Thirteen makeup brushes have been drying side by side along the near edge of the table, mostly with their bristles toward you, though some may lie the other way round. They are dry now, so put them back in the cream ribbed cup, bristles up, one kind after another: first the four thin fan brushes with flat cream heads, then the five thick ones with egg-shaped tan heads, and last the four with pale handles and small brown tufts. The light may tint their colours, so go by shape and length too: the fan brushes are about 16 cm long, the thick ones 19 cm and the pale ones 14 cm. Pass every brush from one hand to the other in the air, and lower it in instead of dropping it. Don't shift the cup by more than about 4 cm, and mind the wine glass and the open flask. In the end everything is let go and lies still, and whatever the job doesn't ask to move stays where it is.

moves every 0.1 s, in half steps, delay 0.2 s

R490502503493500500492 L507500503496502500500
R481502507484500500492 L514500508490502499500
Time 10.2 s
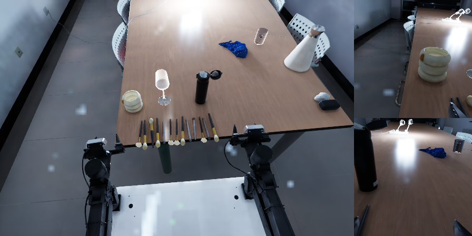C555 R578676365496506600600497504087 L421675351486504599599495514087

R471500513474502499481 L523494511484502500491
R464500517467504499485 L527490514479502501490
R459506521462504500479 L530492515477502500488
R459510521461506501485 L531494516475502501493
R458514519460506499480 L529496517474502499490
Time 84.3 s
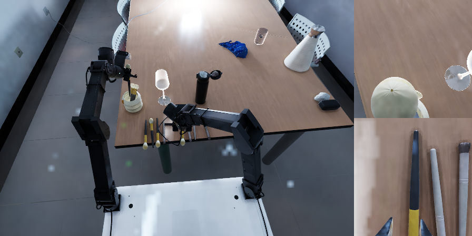C555 R506702379498591541600502500024 L439659433525572565594499465013

R512506500500500493500 L499494498
R512506500500500493500 L501494497
R509504499 L502494499
R506502499 L502496499
hold
hold
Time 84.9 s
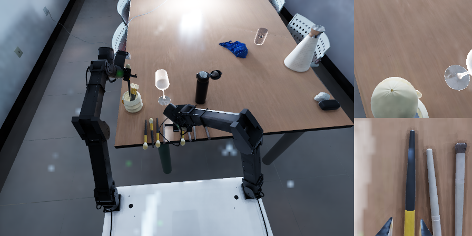C555 R507702379501591541600499500024 L439658433525572565594499466013

hold
hold
R500508504 L501512497
R502516508 L500528496
R502526515 L501546495
R501532518 L501556495
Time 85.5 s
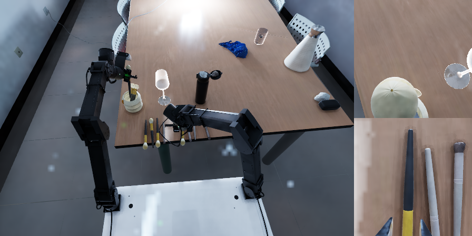C555 R507704379502591541600498501024 L439662432525573564594498465013

R500532519 L501556495
R497526514 L501548497
R495518510 L501528502
R496514509 L501520502
R498514508 L502518499
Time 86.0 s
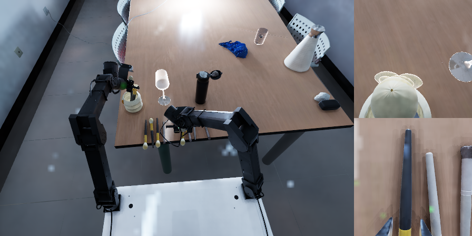C555 R508710382502591541600497501024 L439677429525573563594498466013

R497512507 L501518497
R498510504 L500514500
R497508502 L500508500
R498508504 L500508500
R495508503 L502508499
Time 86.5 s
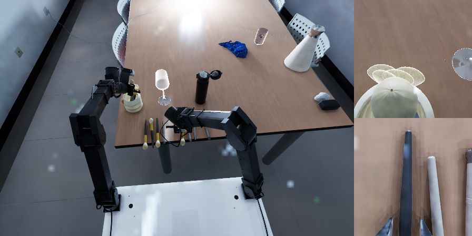C555 R508712383502591541600497501024 L439682429525572564594498466013

R496508505 L502510499
R497506502 L500508500
R497504502 L500502500
R496502500
R496502500
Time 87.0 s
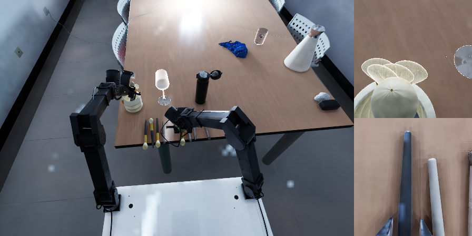C555 R508714384502591541600497501024 L439685428525572564594498466013

L500496500
L500496500
hold
hold
hold
hold
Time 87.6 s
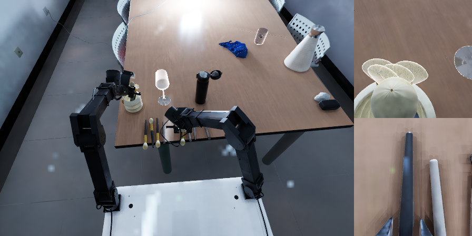C555 R508714384501591541600498501024 L439684428525572565594499466013

R499500498500500500477 L500500500500500500516
R499500498500500500477 L500500500500500500516
R504500500500500500489 L500500500500500500513
R504500500500500500489
R503500498500500500489
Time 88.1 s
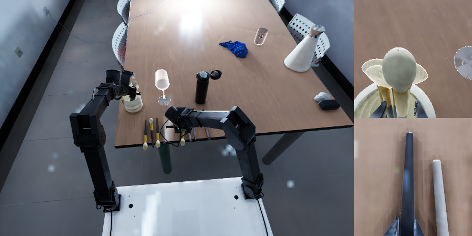C555 R507714384500591541600499501012 L439684428525572565594499466027

hold
hold
R502484499498502504490 L498490489505504501500
R499466498495504510490 L495480480510510501500
R489442502490510522490 L494466464521518504500
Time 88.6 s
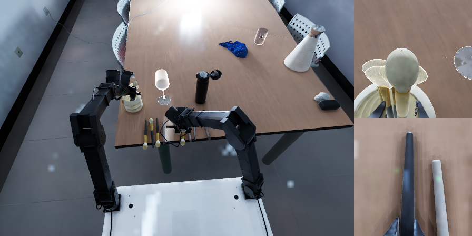C555 R507714384500591541600499501012 L439684427525572565594499465027

R475420508489514535490 L494460455530524503500
R467424508486516542490 L504462449534530505500
R465436505484516543490 L511464449534530505500
R462446502484516543490 L518472445534530505500
R458446504484518543490 L522478444534530505500
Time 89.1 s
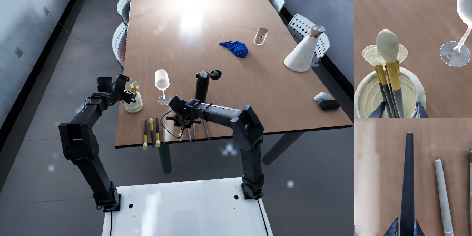C555 R504702384483594530597521490012 L439676415537558572586508449027

R458448507485518544490 L527484444536530506500
R456452508487518543490 L530488442536530506500
R455452511488516545490 L535492441534530505505
R453452512488516545490 L538494439534530505505
R452454510486516546490 L540498438534530505505
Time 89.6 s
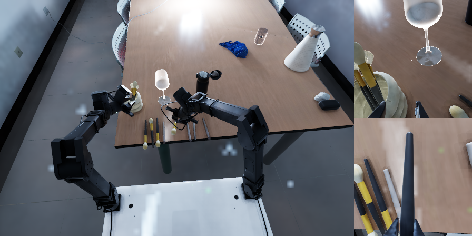C555 R498694384461590522586544474012 L445674402551542575574523437028

R452456510486516546490 L542502439534530505500
R452458510486516546490 L543502441535530504500
R452456513486516546490 L546502441535530504500
R452454513486516546490 L547500443535530504500
R452454513486516546490 L547500446534528505500
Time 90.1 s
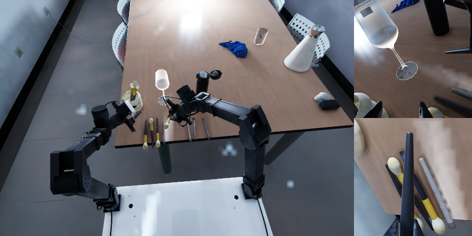C555 R488689386436575517562564454012 L455674385569523569556544429034

R458458512490514541490 L549502454534528505500
R464460510493512535490 L550504460534528505500
R476468507497506523490 L557504482534528505505
R484472505501502513490 L558504500531526505505
R490476503503500510490 L539500507521516504500
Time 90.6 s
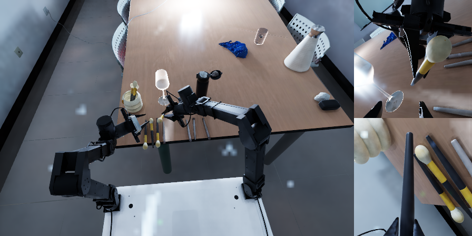C555 R481685387422560519540570441012 L467675375583509555537564433036

R491480505504500507490 L531498512515510502500
R490478503504500507490 L529500517510508501500
R490478503504498507490 L529504517507506500500
R493480504504498507490 L524504516505504501500
R497486502 L517506516505502501500
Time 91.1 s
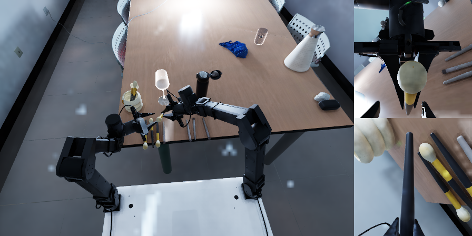C555 R481684388421558519538571441012 L476674376589504546529573438038

R498494501 L513506513
L513506513503500501500
L513504513
L513506513501500502500
L512506512
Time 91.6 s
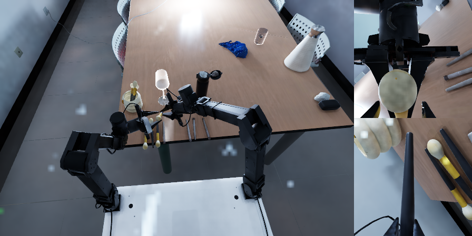C555 R480682388420556519537573443012 L480674378590503543527575439038

L506508510
L501508509
L498508508
L500508507
L499508505
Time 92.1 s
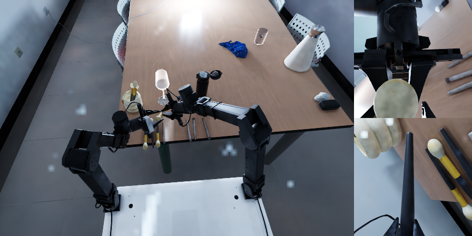C555 R480682388419556519537573443012 L482674379591502542526576440038

L499510505
L499508505
L499504503
hold
hold
hold
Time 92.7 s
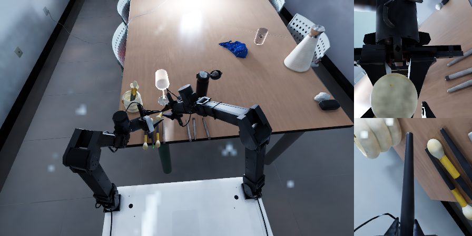C555 R480682388419556519537573443012 L482675380590503543526575440038

L500500500502500499462
L500500500502500499462
L500500500500500500476
L500500500500500500488
L500500500500500500488
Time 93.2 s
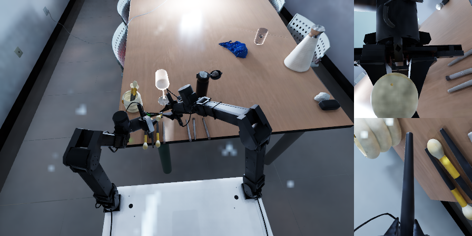C555 R480682388419556519537573443012 L482675380590503544527576440013

L500500500500500500488
R500500500500500500516
R500498500500500500516
R500500500500500500513
hold
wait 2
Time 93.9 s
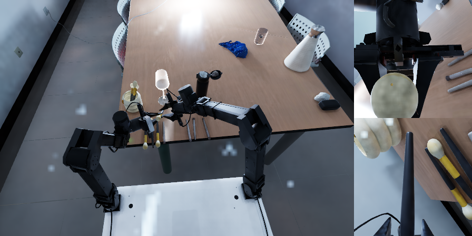C555 R480682388419556519537573443027 L482675380590503544527576440013

hold
R506496499503498493500 L490492499495496499490
R511494495506496487500 L477484497487490498490
R515496493511492477500 L462472502477480497490
R516500492516488472500 L450470510470474497490
R514510489517486466500 L444472520466472495490
R509516485516484465500 L444474527464472494490
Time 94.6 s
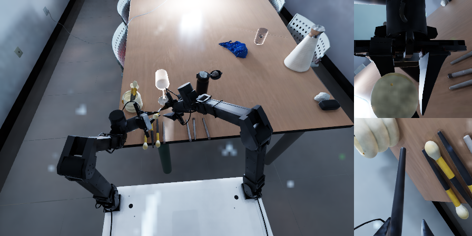C555 R482681388425563519547572448027 L476670380585507552534569436013

R504522488516484465500 L444472534464470494490
R504530488515486463500 L444472539465470496490
R503534486515486463500 L444476546465472496490
R502532487516486465500 L445478548466472495490
R503524493510490475500 L465488531476482496490
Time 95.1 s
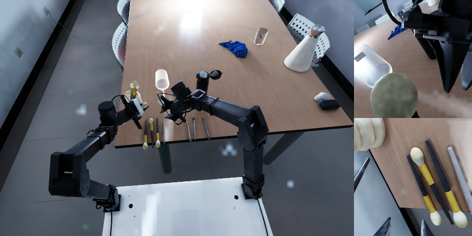C555 R482683384440577519569563464027 L463663389571520567552550431013

R503524493510490475500 L466492532476482496490
R499526494511490472500 L461486543474480495490
R500524493510492478500 L465486538479482496490
R501526490509490476500 L466488537479482496490
R499526494513490471500 L461486547475480497490
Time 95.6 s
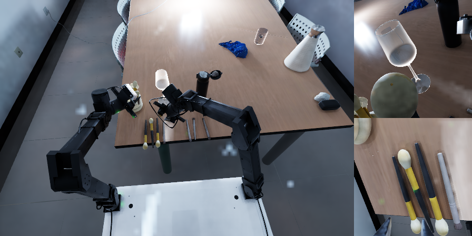C555 R480687382452585522582552476027 L453658399560531574564536432013

R502526496510492475500 L466486540480482498490
R499528491509490473500 L466492540478482495490
R498528492513490471500 L462490549474478495490
R502526496510492475500 L467490539479482496490
R499528491512490474500 L469494538476480496490
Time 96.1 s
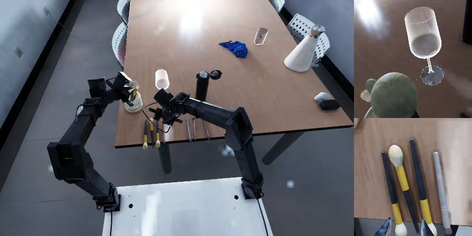C555 R478691381465590526591540487027 L445655410549543575575523438013

R496528493515488470500 L467494550474478495490
R496534493518488464500 L462496561469472495490
R495534489516488465500 L467502553468472494490
R503526493509492473500 L479506531476480496490
R506520499509494476500 L490510525479484496490
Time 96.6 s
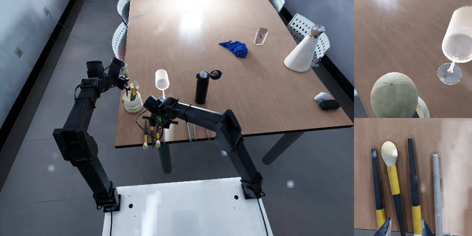C555 R475697378480592532598522500027 L437654423536557573586510450013

R503520498510492478500 L493508527482486497490
R504522500511494477500 L496510528484486496490
R504518495509494480500 L496510521485488498490
R505512497505496485500 L496504512490492499490
R508510502506498487500 L500506507492494498490
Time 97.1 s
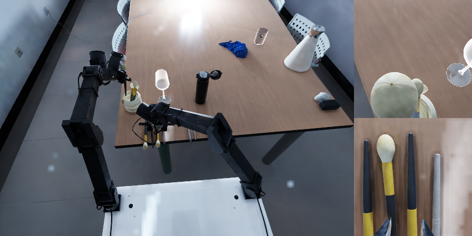C555 R473700377489592537599509506027 L435656430529567569591503459013

R508510502506498487500 L502506511493494497490
R507512500505498485500 L503508512493494497490
R505512497505496485500 L503508512492492498490
R506512499506496487500 L502506511493492500490
R509510499504498488500 L503506505495496499490
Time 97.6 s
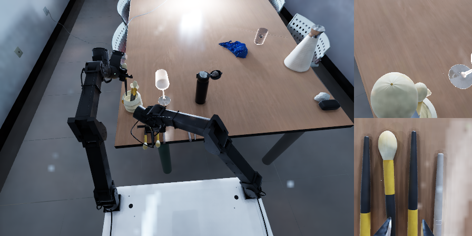C555 R472701377493592539600504509027 L434657432526570567593500463013

R508506502504500491500
R511504503505500492500
R511504503503500493500 L503496501
R508504502503500493500 L503496501
R507500503503500493500
